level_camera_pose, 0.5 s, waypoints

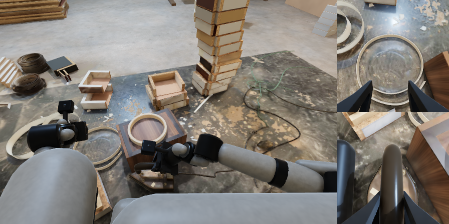R -53 569 273, -63 78 2, 3 0 100, 25. L -344 513 393, -12 74 66, 98 1 17, 44. Base. Camera 740, 0 72 69, 100 1 0
R487642318437578502503500600025 L414628348488574566598501517044 B500500500

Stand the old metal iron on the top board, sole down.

R483616319437578502502500600000 L385628337483565574598500522045
